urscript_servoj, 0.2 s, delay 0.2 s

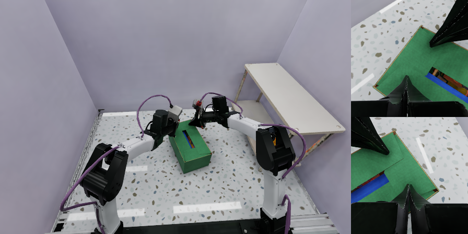R joints 16 121 91 -6 -51 -31, 488 -46 143, 29 88 -37, 95 -30 2, 0. L joints -28 108 71 12 9 5, 464 32 144, 72 -56 -42, -62 -79 -1, 0. Camera -89 68 812, 68 -4 -73, -6 -100 0
servoj([0.2814, 2.1033, 1.5899, -0.1057, -0.8833, -0.5352]) # right
rq_move(255) # right
servoj([-0.4932, 1.8832, 1.2420, 0.2031, 0.1532, 0.0876]) # left
rq_move(255) # left

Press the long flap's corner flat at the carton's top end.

servoj([0.2841, 2.1108, 1.5886, -0.1282, -0.8682, -0.5370]) # right
servoj([-0.4960, 1.9069, 1.2637, 0.1853, 0.1533, 0.0766]) # left
